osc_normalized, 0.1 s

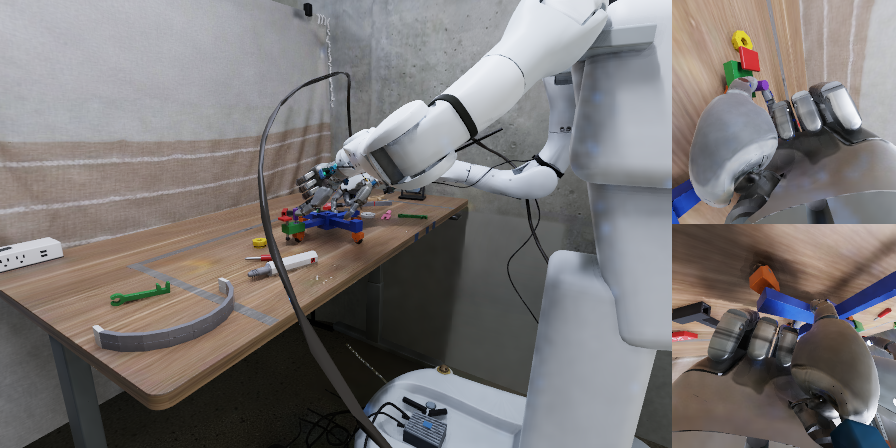R 547 -40 48, 10 44 -89, -98 21 0, 24, tips -48 -146 233, -46 -178 233, -20 -142 134, 1 -143 131, 21 -149 123. L 593 131 85, 60 60 -52, 74 -66 9, 10, tips -61 155 216, -61 175 217, -32 149 122, -11 151 120, 9 157 112. Camera -16 916 329, 50 -82 -27, -85 -52 0

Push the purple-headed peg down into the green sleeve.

[-0.004, 0.005, -0.004, -0.001, 0.005, 0.001, 1.00, 0.000, 0.000, 0.000, 0.000, 0.000, 0.000, 0.000, 0.000, 0.000, 0.000, 0.000, 0.000, 0.000, 0.000, 0.000, -0.001, 0.000, -0.004, -0.010, -0.024, -0.002, 1.00, 0.000, 0.000, 0.000, 0.000, 0.000, 0.000, 0.000, 0.000, 0.000, 0.000, 0.000, 0.000, 0.000, 0.000, 0.000]
